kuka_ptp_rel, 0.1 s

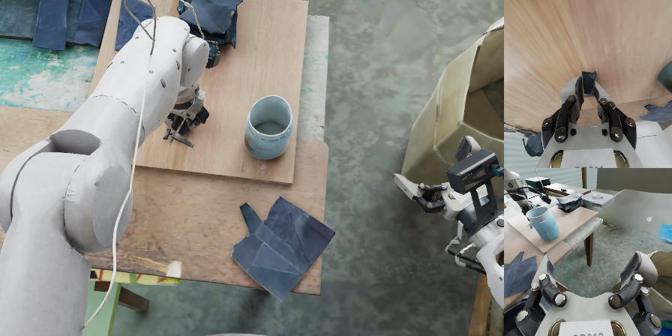R joints -70 -7 46 -116 -19 -2 -4, 489 -230 140, 81 56 -17, 57 -82 -1, 125. L joints 170 91 -105 -42 -72 -10 -60, 560 189 22, 0 0 -100, -33 -95 0, 17. Camera 154 23 930, 34 3 -94, 10 -99 0

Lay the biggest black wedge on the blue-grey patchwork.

R: GRIP(126.1)
L: PTP_REL {A1 -1.13, A2 -0.25, A3 -0.09, A4 -0.99, A5 -0.03, A6 -0.02, A7 0.07}
L: GRIP(10.7)
